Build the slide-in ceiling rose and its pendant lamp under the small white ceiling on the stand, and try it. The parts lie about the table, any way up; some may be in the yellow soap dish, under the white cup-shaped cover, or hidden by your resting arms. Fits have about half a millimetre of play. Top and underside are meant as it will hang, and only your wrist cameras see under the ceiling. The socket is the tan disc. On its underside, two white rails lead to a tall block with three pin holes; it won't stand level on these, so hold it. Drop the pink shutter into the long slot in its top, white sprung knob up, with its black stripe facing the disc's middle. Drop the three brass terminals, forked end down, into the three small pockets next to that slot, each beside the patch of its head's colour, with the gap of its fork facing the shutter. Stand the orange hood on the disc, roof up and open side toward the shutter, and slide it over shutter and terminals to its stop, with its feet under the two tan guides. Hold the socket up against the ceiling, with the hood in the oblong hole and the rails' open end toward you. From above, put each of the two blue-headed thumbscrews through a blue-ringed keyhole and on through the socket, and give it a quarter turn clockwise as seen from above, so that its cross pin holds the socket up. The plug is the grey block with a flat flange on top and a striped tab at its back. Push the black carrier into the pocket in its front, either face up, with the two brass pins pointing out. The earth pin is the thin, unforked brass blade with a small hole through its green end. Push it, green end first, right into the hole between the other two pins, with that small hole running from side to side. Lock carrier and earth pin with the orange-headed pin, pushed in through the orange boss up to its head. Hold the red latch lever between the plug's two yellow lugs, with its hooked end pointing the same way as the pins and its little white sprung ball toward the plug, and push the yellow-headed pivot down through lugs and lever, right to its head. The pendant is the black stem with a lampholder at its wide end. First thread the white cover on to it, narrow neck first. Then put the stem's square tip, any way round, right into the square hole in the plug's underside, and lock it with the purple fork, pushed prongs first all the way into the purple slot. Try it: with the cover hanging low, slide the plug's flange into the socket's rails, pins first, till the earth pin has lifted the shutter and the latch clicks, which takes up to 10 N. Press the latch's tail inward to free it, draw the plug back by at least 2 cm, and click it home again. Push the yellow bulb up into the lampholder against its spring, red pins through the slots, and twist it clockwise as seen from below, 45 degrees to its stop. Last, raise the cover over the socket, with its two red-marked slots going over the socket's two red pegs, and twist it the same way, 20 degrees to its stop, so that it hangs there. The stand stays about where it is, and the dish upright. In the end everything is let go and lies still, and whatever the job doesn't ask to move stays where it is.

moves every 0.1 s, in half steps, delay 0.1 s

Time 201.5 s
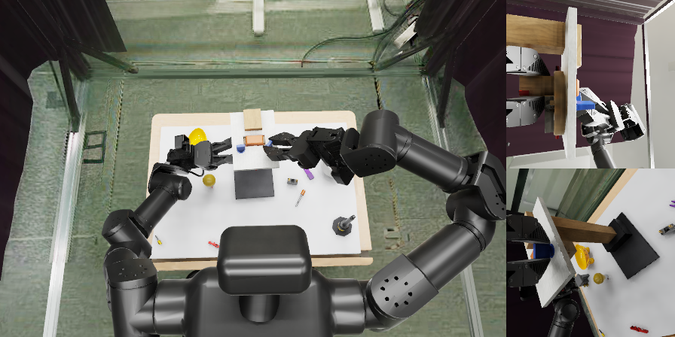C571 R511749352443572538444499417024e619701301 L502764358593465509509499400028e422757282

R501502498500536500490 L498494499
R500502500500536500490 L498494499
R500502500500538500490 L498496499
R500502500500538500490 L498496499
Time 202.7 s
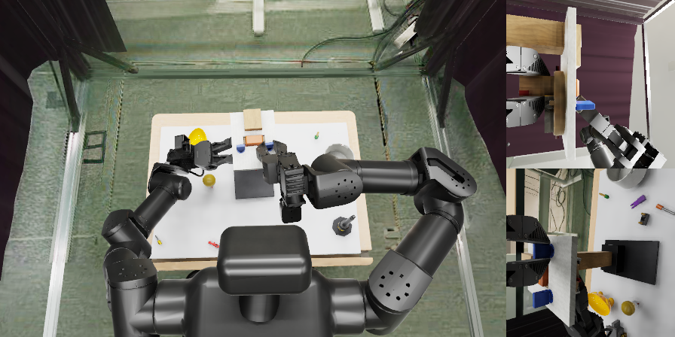C571 R511749352489572568401499484024e606712310 L502764358593466509510499400028e422757282

R498502499498520499490e472460527 L498496499
L498496499
L498496499
L498496499
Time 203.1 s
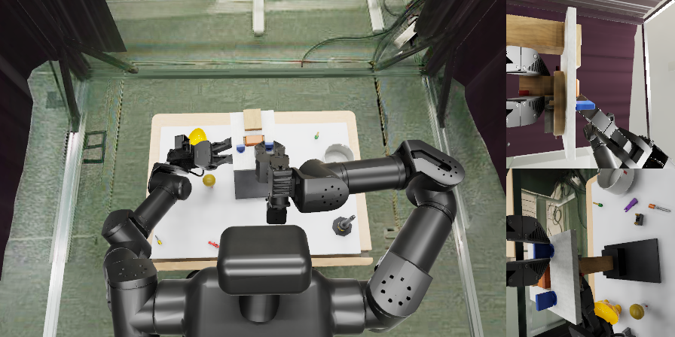C571 R511749352497573569400499497023e600709314 L502764358593466509510499400028e422757282

L498496499
L498496499
L498496499
L498496499
R502500496500500500514 L500500500500502500514
R502498495500502500510 L501502503500502500514
R502498496500502500507 L501502503501500498512
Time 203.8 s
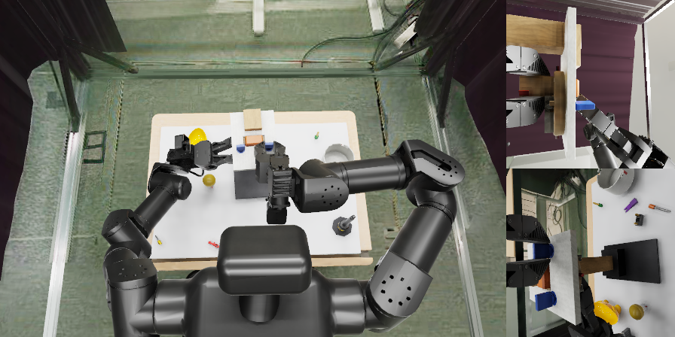C571 R511750352498573569400499497028e601709314 L502764358593466509509499400032e422757283

R501496498e501482503 L500502500501500498506
R502474490502498501500e507460503 L482508496
R507450484502496501500 L465514495
R535454492504486502500 L449524492
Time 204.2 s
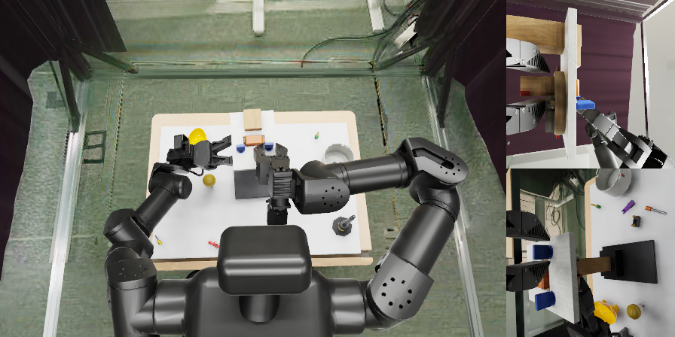C571 R511748350498574568400500497032e603705313 L501765357593465508508500400040e423757283

R561470501504476502500 L438530492
R567482506502480501500e597454426 L446528493
R564494514504480502500e586464418 L462524496
R568510515504476502500 L468514499
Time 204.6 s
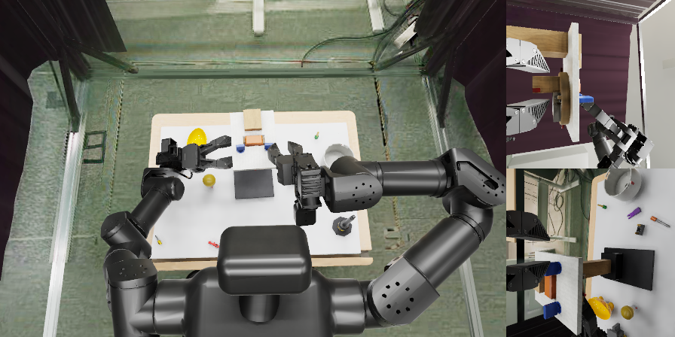C571 R520743349485573567402498480032e617698303 L491767356593463508509501400041e422757282

R572520515502480501500 L469510501
R568524520502482501500 L480512500
R565530521502480501500 L492512499
R570536521502480501500 L496510498
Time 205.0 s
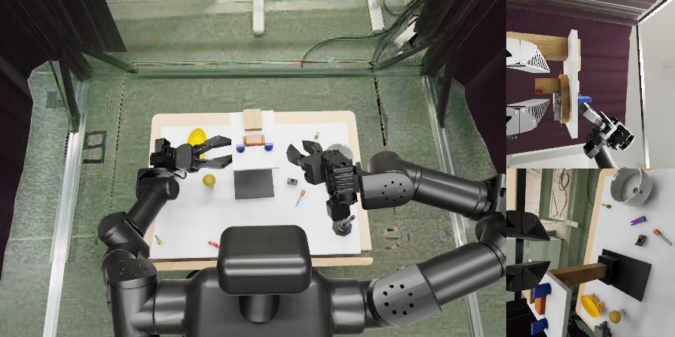C571 R532748351472572563407497463032e630695286 L487768356593463508509500400041e420757282

R546522514500490500500 L496510498
R544528514500490500500 L496510498
R545538516502482501500 L496510498
R565548521500482500500 L496510498
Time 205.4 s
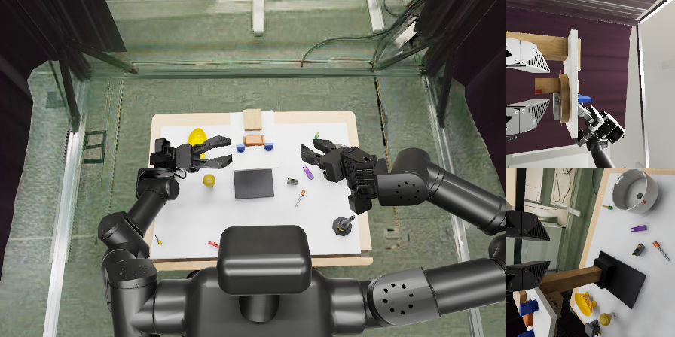C571 R541754354463571560413496451032e635695276 L487768356593463508509500400041e420757282

R541530512500490500500 L496512498
R541532516501490498500 L496512498
R540542518500482500500 L497508497
R558554522500482500500 L499508497
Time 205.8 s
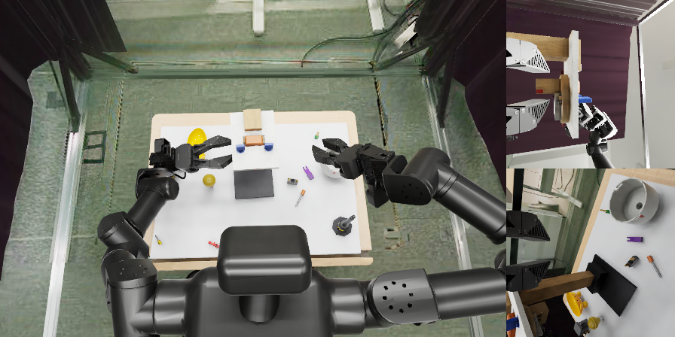C571 R549761358455570555420496441032e637695270 L486768357593464508509500400041e420757282

R538534513500490500500 L499508497
R537536515500490500500 L499510497
R537542521502480501500 L499508497
R550556525500480500500 L499510497
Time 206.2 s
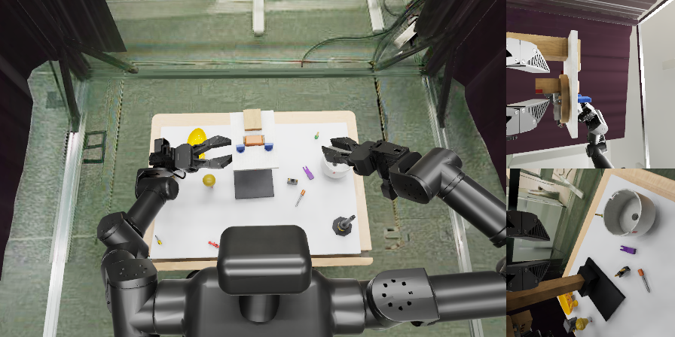C571 R557769361449570550427496432032e637696268 L486768356593464508509500400041e420757281

R530534516500490500500 L499510497
R529534518501488498500 L499508497
R533542524503480499500 L501508498
R549556529501480498500 L501508498
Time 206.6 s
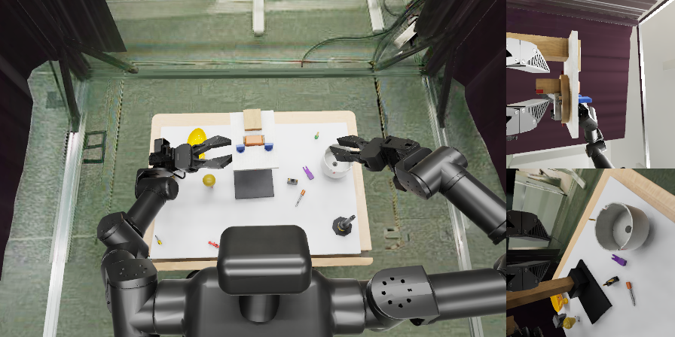C571 R564777365443570544436496423032e637698270 L486768357593464509509500400041e420757281

R530538516500488500500 L501508498
R528534520501488498500 L502506496
R531540527503478499500 L502506496
R543552535503478499500 L501506498
